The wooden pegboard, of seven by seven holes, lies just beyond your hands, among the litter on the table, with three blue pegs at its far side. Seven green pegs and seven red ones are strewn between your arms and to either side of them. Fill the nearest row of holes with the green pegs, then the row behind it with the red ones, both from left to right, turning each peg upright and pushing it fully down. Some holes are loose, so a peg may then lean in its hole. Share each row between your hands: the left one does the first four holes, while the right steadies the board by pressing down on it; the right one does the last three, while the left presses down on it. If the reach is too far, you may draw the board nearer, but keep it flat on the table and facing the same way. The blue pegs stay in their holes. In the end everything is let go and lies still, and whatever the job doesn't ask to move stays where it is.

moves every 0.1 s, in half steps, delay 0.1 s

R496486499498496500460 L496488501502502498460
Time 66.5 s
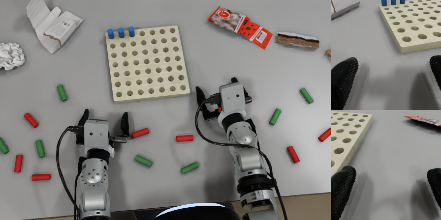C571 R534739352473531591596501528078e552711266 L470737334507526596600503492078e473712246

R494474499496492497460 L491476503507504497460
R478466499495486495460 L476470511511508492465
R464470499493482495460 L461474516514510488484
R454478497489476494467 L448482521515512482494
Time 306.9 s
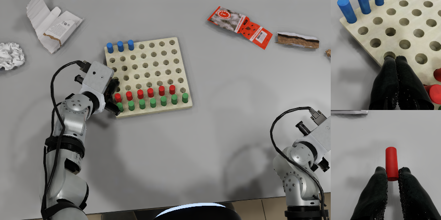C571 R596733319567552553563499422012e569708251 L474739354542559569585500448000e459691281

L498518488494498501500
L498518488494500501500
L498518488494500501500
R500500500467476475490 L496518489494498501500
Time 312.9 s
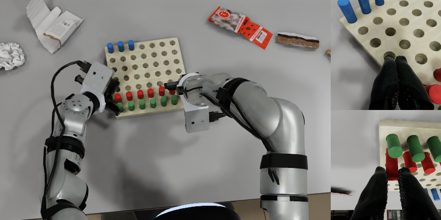C571 R515732345489592537402496480012e546660302 L475738354542559569585500448000e459691280

R500490514 L498518490494500501500
R500490514 L496518489494498501500
R500490512 L498516490494498501500
R500490512 L498516490494498501500
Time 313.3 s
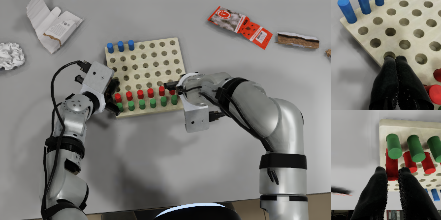C571 R515732345489592537402497479012e545660302 L475738354542559569585500448000e459691280

R501492508 L496518487492498501500
R499494506 L496518487494500501500
R499496504 L496518489494498501500
L496516489493498503500
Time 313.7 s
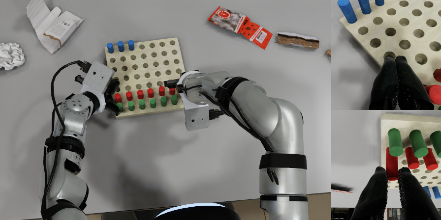C571 R515731346490592539402497480012e545660302 L475739354542559569585500448000e459691280

L496516489493498503500
L496518487494500501500
L496516489494498501500
L496516489494498501500
L496518489494498501500
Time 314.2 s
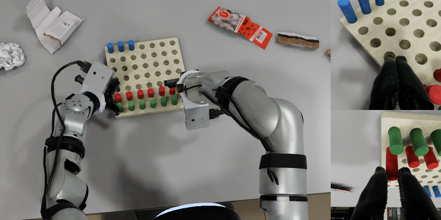C571 R515731346489592539402497480012e545660302 L475738354541559569585501448000e459691280

L496518489494500501500
R500504502 L496518489494498501500
R499510504 L498516490494500501500
R499512504 L498516490494498501500
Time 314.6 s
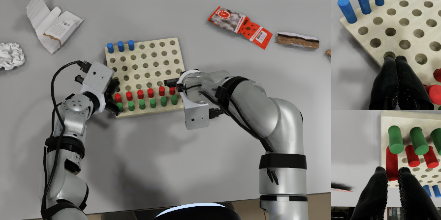C571 R515731347489591539402497479012e545660302 L475739354542559569585500448000e459691280

R502516500 L496518489494498501500
R504514499 L496516489494498501500
R504514499 L496518489494498501500
R504512499 L496516489494498501500
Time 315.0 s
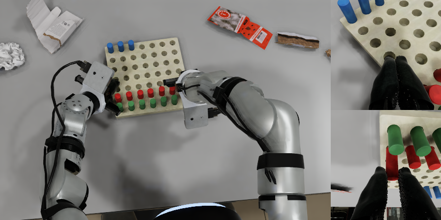C571 R515732347489591540402497479012e544661302 L475738354542559569585500448000e459691280

R502510498 L496518489493498503500
R502510498 L496518489494498501500
R502512498 L496518487492498501500
R502514498506502499490 L496518487492500501500
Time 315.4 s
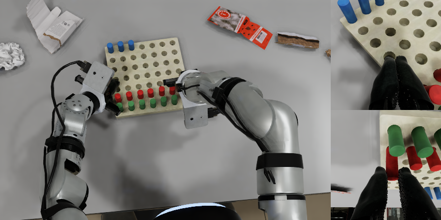C571 R515733348489591540402497479012e544662302 L475739354542559569585501448000e459691280

R503516496514502500490 L496518489494498501500
R501518492522500501490 L496518489494498501500
R501518492524500502490 L498516490494500501500
R501514494516500500490 L498516490494498501500
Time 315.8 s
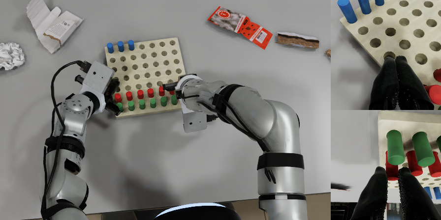C571 R514735348489587548402499479012e545663302 L475739354542559569585500448000e459691281

R501508496508502501490 L498516490494498501500
R503504496 L498516490494498501500
R503504496 L496518489494498501500
R503506496 L496518487494498501500
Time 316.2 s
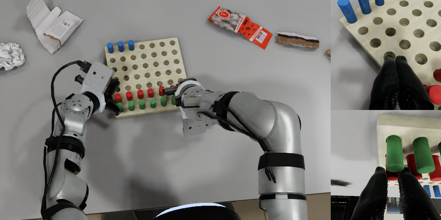C571 R514736347489584553402500479012e545664302 L475739354542559569585500448000e459691281

R503506496 L496518487494498501500
R501504496 L496518487494500501500
R501504496 L496518489492498501500
R501504496 L496518489492498501500
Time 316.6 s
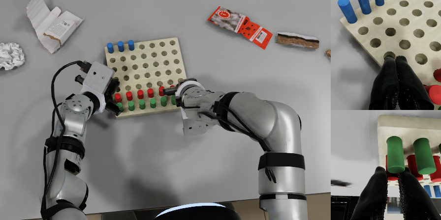C571 R514736347489584553402500480012e546664302 L475738354542559569585501448000e459692280

R501502496 L498516490494500501500
R501502496 L498516490494500501500
R501502496 L498516490494500501500
L498516490494498501500
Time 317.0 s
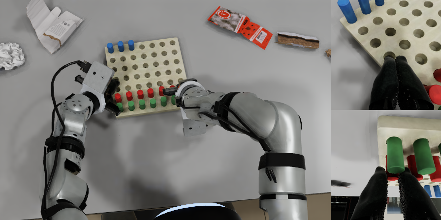C571 R514736347489584553402499480012e546664302 L475739354542559569585500448000e459691281

L498516490494498501500
R500502500498498498514 L498516490493498503500
R500500500500498498506 L496518489493498503500
R500486500 L496504487494500501500
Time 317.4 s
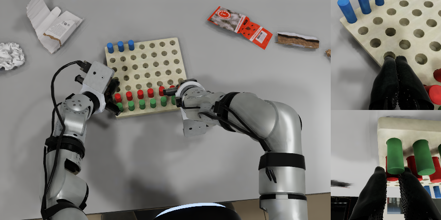C571 R515736347489585552402500479017e546664302 L475739354542559569585500448000e459691280

R501468508 L496492489494500501500
R501446504 L496468487494500501500
R504432501 L495446491
R522432475500502502540 L479428479503500496540
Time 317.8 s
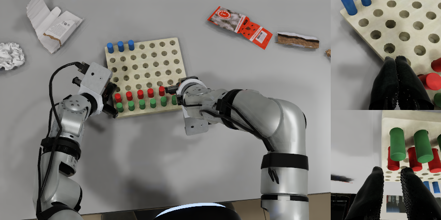C571 R515731347489584553402501478018e548660302 L473738351540564565586500448000e455691278

R542440452498502502540 L465422464505500495540
R554458437498500502540 L450438454507500495540
R549474441500498502528 L461448460509502495540
R540486449500496500516 L468458469509504495535
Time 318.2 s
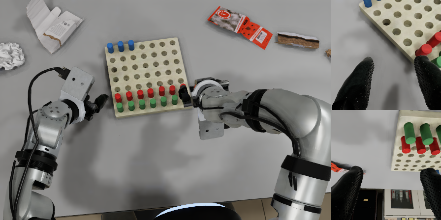C571 R524721340490585552402500481067e557650299 L464730343538566565586499450050e445688270

R521490469502496500506 L484464485509504495521
R516492476e532500487 L485470492509502495507
R517492480e533504485 L483474491509500495500
R519492481 L475474490509500497500
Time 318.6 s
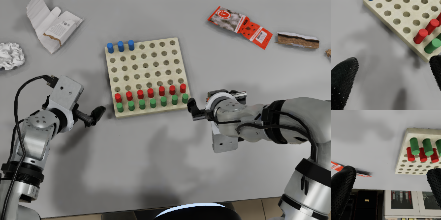C571 R529720334490585552402500481078e564648296 L460728338540565564586498449078e441687265

R511494479 L483474493509500497500
R509496483 L486474498509500497500
R510496487 L488476498509500497500
R507494491 L486476500509500497500
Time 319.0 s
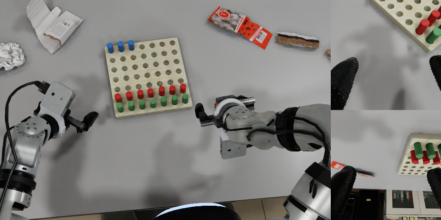C571 R533719331489585552402500480078e568648293 L456727334540565565586498449078e439686262

R509494491 L486478500509500497500
R507494491 L486478500509500497500
R505494493e518508490 L490478502508500499500
R500496498e513508494 L495478507508500499500
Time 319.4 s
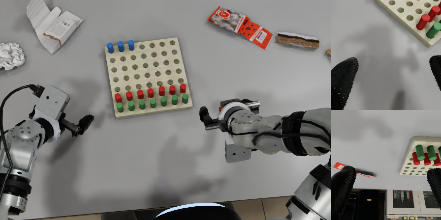C571 R535719329490585552402500480078e571648292 L454727333540565565586498449078e438685260

R496496501 L499480510508500499500
R492496501 L499482510509498497500
R494498499 L499480510509498497500
R494498499 L499480510509500497500
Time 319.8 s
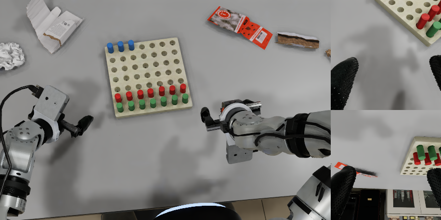C571 R535719329490584553402500480078e572649291 L454726332540564565586498448078e438685259

R496498499 L499484508
L497492506
L495496503
L496498501
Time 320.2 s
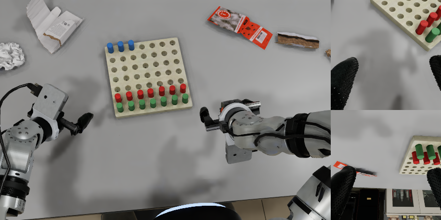C571 R535718329489584553402500480078e572649291 L454725333541562567586499448078e438685259

hold
hold
hold
hold
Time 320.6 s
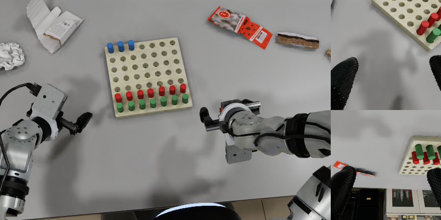C571 R534718329489584553402500479078e572649291 L454724334541562567586499448078e438685259

hold
hold
hold
hold
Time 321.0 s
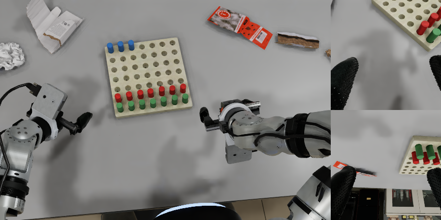C571 R534718329489584553402500479078e572649291 L454724334541562567586499448078e438685259

hold
hold
hold
hold
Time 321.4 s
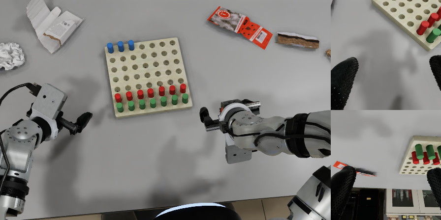C571 R534718329489584553402500479078e572649291 L454724334541562567586499448078e438685259

done
